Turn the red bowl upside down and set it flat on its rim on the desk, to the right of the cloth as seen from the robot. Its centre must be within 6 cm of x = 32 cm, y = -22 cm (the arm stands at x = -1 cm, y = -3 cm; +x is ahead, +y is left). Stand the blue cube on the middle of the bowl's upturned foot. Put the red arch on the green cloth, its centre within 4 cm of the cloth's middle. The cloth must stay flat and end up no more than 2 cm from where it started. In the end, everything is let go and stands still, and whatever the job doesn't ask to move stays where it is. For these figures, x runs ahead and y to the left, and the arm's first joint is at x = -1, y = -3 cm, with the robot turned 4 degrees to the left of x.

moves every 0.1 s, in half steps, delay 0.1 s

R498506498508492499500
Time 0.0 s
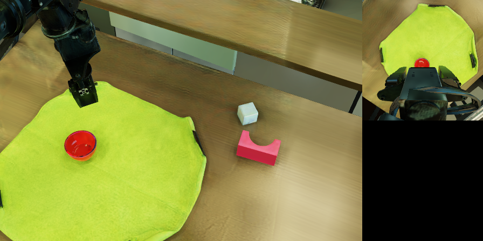C554 R470623352512599499466505594056

R495510493514488500500
R494514487520482498500
R494512487527478497500
R492514485527476497500
R490516485527476495500
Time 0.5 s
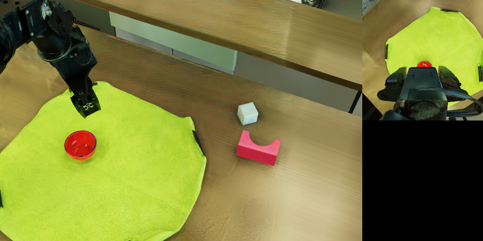C554 R469627352514597517450492586056

R492516485527478493500
R492516485525480493500
R492518483525482493500
R494518483527482491500
R496518481528482489500
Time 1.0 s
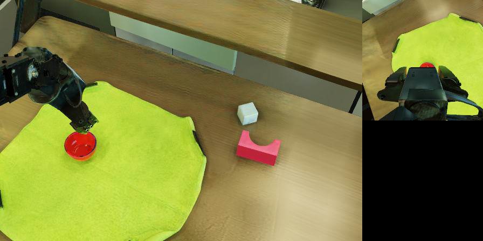C554 R466632349515589543431478569056

R496518481528484489500
R496518483528486487500
R496520481526486487500
R496520481524484485500
R498520484524486483500
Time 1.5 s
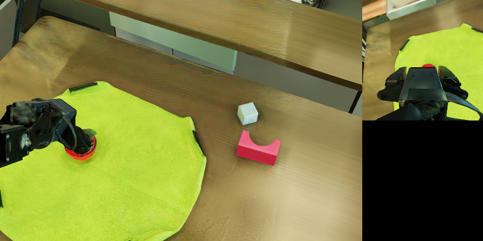C554 R464636347515573567417472548056

R498522484525488481500
R496526481524490483500
R497530479522492483500
R498532482521492480500
R498534482521494478500
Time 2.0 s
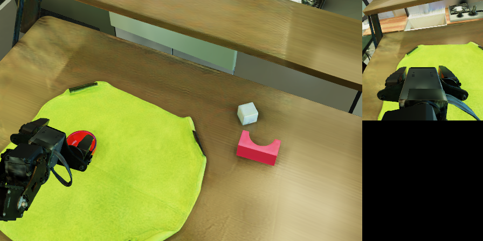C554 R463639345516548586407479529056

R498534484519494478500
R498536486519494478500
R501536488519496476500
R503540494515498480500
R504540499510500483500
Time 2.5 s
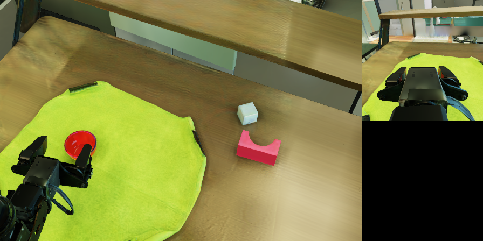C554 R462644343517524596402495519056

R506532503508502487500
R505522507505502495500
R505516511
R504510513
R504510513
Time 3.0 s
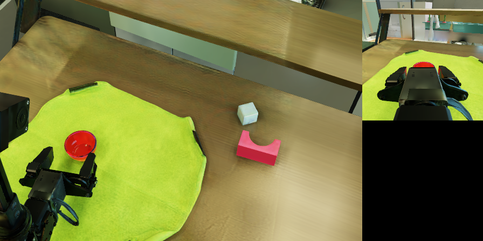C554 R463650344518517597402501518056

R504510513
R503510508
R504504502
hold
hold
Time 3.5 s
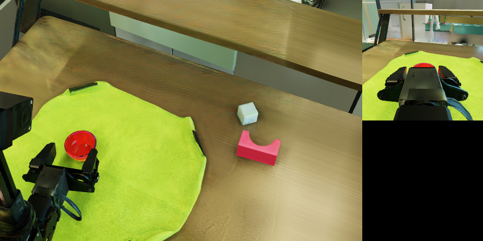C554 R463650346518516597402501518056

hold
hold
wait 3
R505506511
R508512517504502502500
R507518521
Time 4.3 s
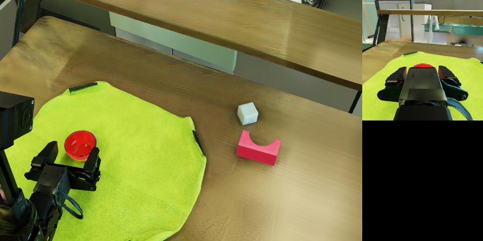C554 R464651347519515597402501519056

R507520523
R506514517
R505512511
R501508504498500502494
R500506502498500502494
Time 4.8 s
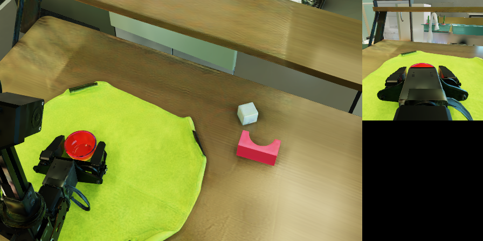C554 R465654351519514597402501520055

R502504500500500502488
R500502498500500502488
R500502498500500502488
R500500500500500500488
R502500498500500500494
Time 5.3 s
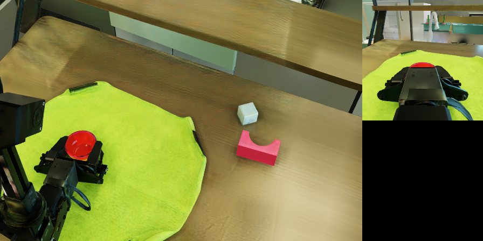C554 R465655352519514597402500520045

R500500500500500500494
R500488498497502508494
R498476498494500513504
R500460498494502519500
R500444496495504524500
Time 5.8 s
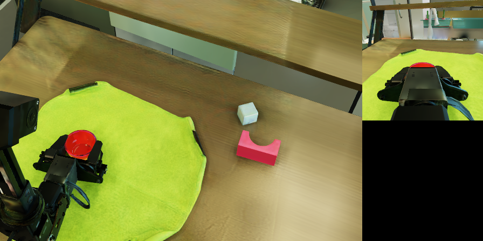C554 R465653352519519596402493521045

R499436496495504526500
R499434496493504523500
R502456498499504512500
R504474500
R502494498
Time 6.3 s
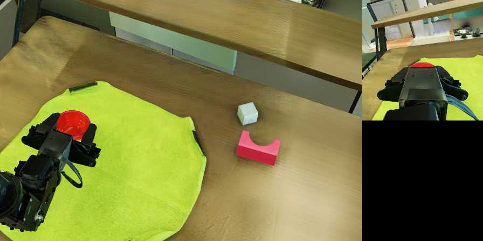C554 R464642351517528595405478524045

R502498496
hold
hold
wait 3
R502498500509514543507
R502498500517528589500
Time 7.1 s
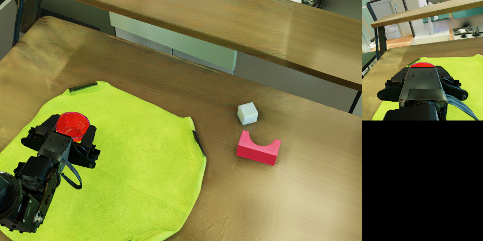C554 R464642351517528594408471525045

R502498500520532601500
R500500500520530601500
R500502500520530601500
R502500500520532601500
R500502500520532601500
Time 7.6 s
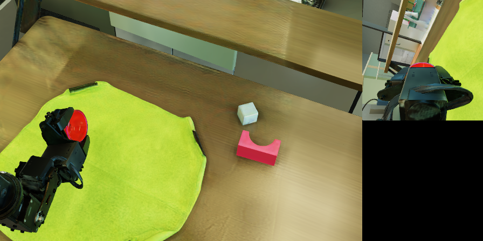C554 R464642351518527595481407531045

R500502500520532601500
R500502500520530601500
R500502500520530601500
R500504498518532601500
R498504500518530601500
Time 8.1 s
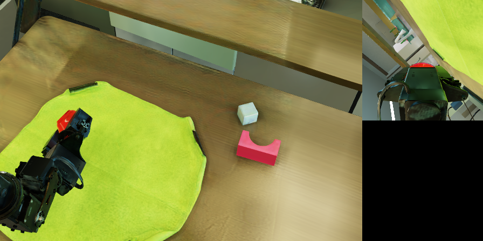C554 R464641351518528594573432506045

R522502489513530560500
R547500476503528521500
R565500466501532512500
R573496465501536512500
R549496476501524506500
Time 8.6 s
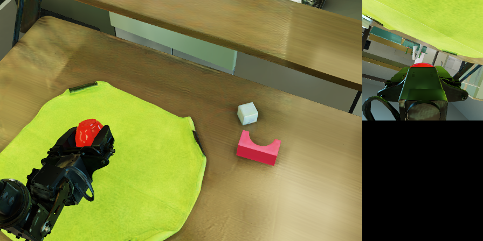C554 R472642347530530591592467480045

R547498476501524506500
R558502469502530512500
R545500477503522508500
R550500474501524508500
R560504469503532510500
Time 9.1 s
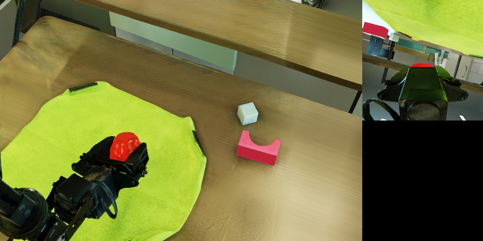C554 R484641341546531583588474461045

R547502476503524508500
R545502477503522508500
R558504471505530511500
R545502477503524506500
R547502478505524507500
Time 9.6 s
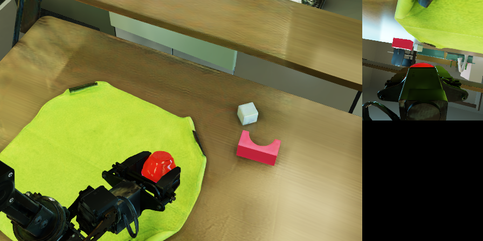C554 R496642334561533572579482441045

R558506473507530511500
R547504480505524507500
R547508476505524509500
R558514471506530513500
R547512476505522509500
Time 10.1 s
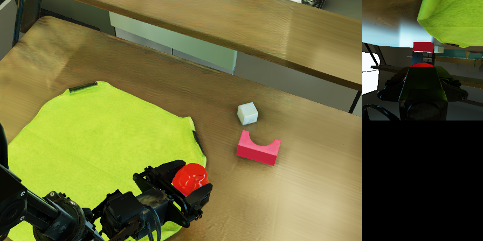C554 R507642329572534560566491426045

R543520477505520507500
R545530477505524509500
R543528477503522506500
R532530484501516504500
R524532487502514502500
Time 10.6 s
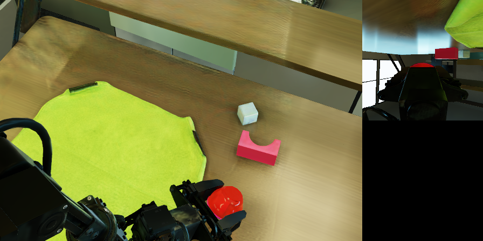C554 R517646324580537548552498415045

R517532490501510504500
R515524494502508502500
R513516496
R508516497
R506516499
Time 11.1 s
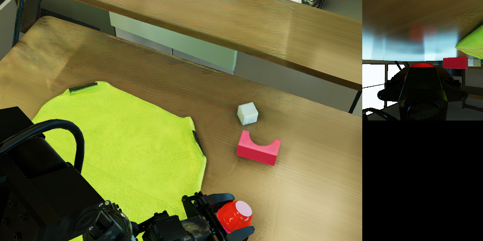C554 R520652322582539543547500412045

R504518500498502498500
R504518500
R502516502
R502510502500500500514
R502504502500500500512
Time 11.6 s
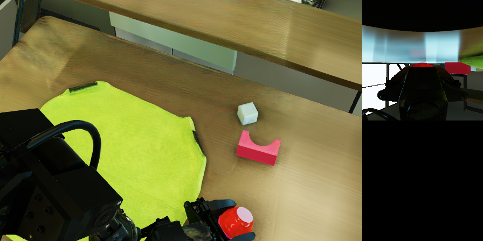C554 R521655321582539542546499411047

R503502504500500498508
R504502502
hold
hold
hold
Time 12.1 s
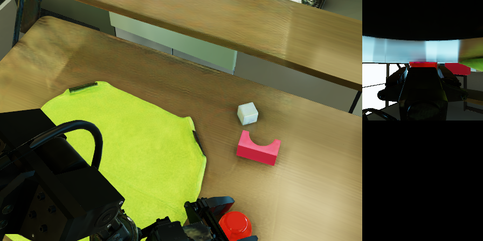C554 R521655321582538542546499411055

hold
hold
hold
R490476497495498505500
R485452494491494509500
R477420493490490513500
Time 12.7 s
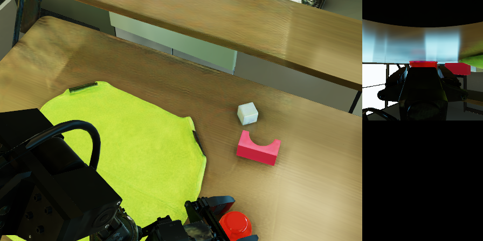C554 R521654321581540542546498411055

R471404488490488515500
R493426509486484514500
R514456530480480514500
R525482541478476515500
R529486546480474514500
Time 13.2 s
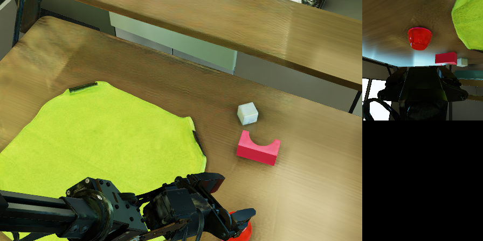C554 R518641324567560544560491420055

R529490544478472511500
R525496541478472511500
R520504537478470513500
R518506536478470513500
R516506536480470512500
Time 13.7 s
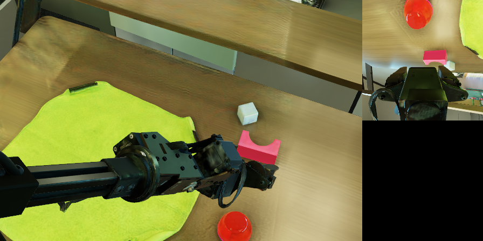C554 R524639335549574546579485441055

R514508534481466510500
R510510533482466512500
R510510533482468512500
R512510532484468512500
R510508531485466510500
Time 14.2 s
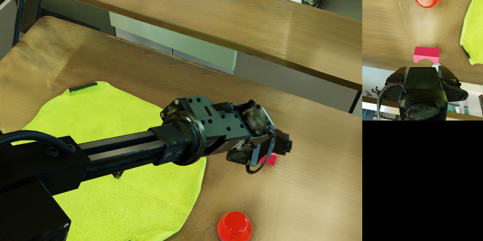C554 R527640344528585545594485469055

R508510533487464510500
R508512533487462510500
R506514535489464511500
R504516535489464511500
R499522538491462511500
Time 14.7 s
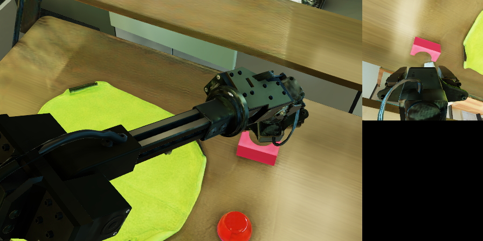C554 R530642352507591540600491501055

R497526538493464509500
R495522528493476505500
R491518521496486503500
R489516521498486504500
R488518517496486503500
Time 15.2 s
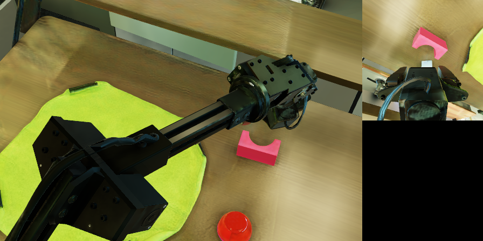C554 R531645359495593536597496522055

R488518515496488503500
R490512513498490504500
R491512511498490502500
R491512511498490502500
R491512511498490502500
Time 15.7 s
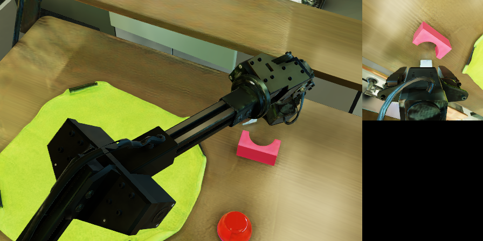C554 R530649362491593535595498530055

R491508509498494502500
R492504503
R492502501
R494502501
R494502501
R492502499
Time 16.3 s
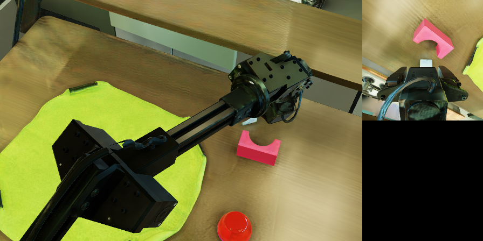C554 R529650364490593534595498532055

R496500501
hold
hold
hold
hold
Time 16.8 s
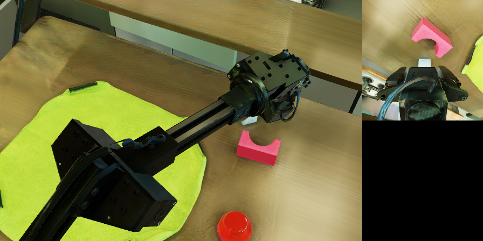C554 R529650364489593534594499533055

R497510506
R497518510500502498500
R496524514
R496526516498504498500
R498526518
R500526514
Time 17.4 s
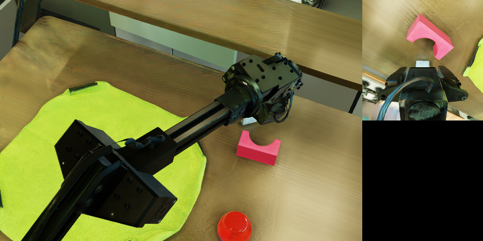C554 R527654366489594532595500532055

R503518510
R503514508
R503506504500500498460
R504502502502500498460
R502502500500500498460
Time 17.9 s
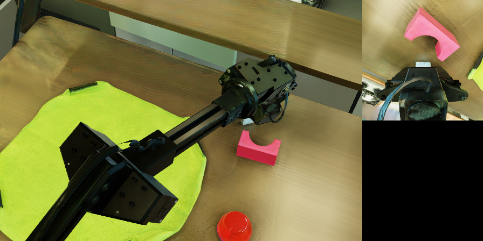C554 R526658368489594532595500533033

R504500500500502498477
R504498500500502498477
R502502500500500498477
R505486491
R508470481
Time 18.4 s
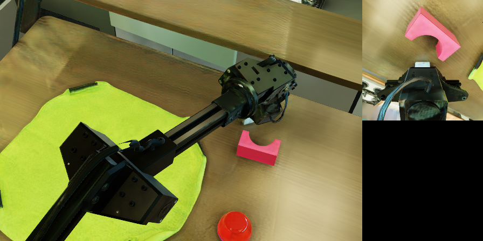C554 R526658368489594533595499532024

R512452469
R519432462500498500490
R518450472
R514478482
R505496491
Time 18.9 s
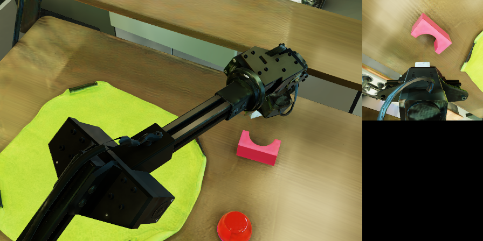C554 R528648365490594533594498533024

R503498492
R501496494
R501498494
R500498498
R502498496
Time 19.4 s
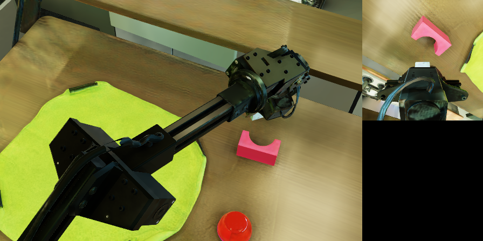C554 R528649364490594533594499533024

R502496496
hold
hold
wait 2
R495482477
R490464454502498500490
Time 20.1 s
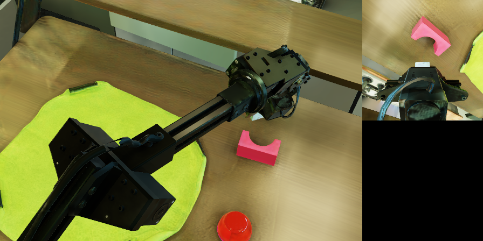C554 R528648363489594532594500534024

R487460440
R490466434504500499490
R484474434
R482482433504500499490
R480488433
